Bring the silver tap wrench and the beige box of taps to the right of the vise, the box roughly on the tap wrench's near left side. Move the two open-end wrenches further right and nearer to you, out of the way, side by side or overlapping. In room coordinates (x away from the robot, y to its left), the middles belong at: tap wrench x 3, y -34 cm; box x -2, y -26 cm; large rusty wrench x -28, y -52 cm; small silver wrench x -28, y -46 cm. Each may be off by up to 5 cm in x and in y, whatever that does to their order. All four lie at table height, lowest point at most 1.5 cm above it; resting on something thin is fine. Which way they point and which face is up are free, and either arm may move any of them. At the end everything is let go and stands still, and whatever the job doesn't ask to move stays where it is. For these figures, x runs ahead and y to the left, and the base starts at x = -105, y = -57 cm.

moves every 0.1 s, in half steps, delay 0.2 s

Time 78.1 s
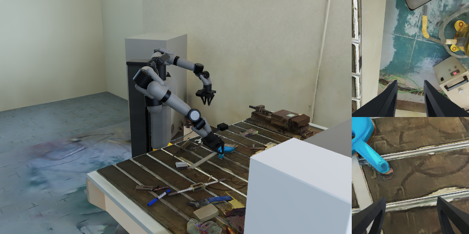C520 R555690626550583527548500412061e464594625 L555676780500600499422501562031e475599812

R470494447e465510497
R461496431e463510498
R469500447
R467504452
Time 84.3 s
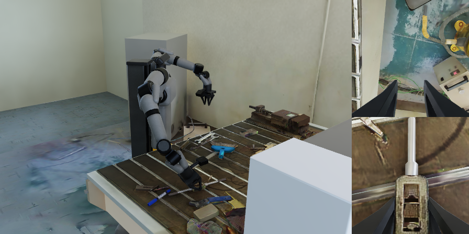C520 R528707574551582525545500411036e469606619 L555676780500600499422501562031e475599812

R484396481
R486426481
R493464487
R496492499
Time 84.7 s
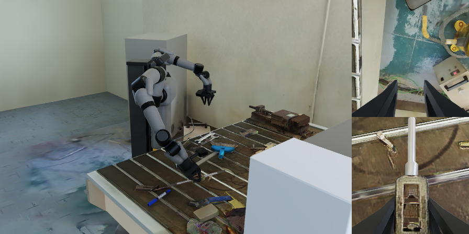C520 R527693572551582525545499411036e464601621 L555676780500600499422501562031e475599812

R496496501
R496494499
R496494499
R498494498
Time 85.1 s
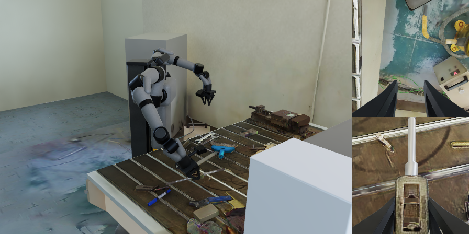C520 R526693572551582525545500410036e462600622 L555676780500600499422501562031e475599812

R502494500
R500496500
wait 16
R517496521
R531496540
R544494556
